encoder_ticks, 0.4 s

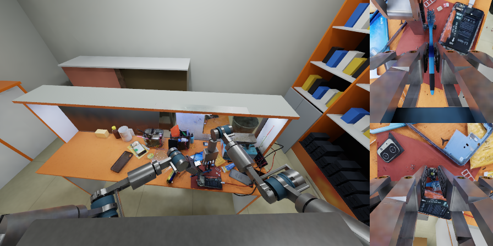R joints 143 -96 -112 -39 13 91 7, 484 -157 36, 0 -1 -100, 20 -98 1, 19. L joints -112 -108 149 -60 -18 58 18, 446 -110 46, 14 -47 -87, -96 -27 -1, 9. Torso joints 193. Base. Camera 56 2 876, 73 -1 -68, -2 -100 -1
3675,952,775,1604,2200,3084,2126,19,777,819,3738,1368,1842,2707,2256,9,193,0,0,2048

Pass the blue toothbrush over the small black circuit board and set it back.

3675,952,775,1604,2200,3084,2126,13,784,836,3739,1335,1842,2716,2255,0,193,0,0,2048
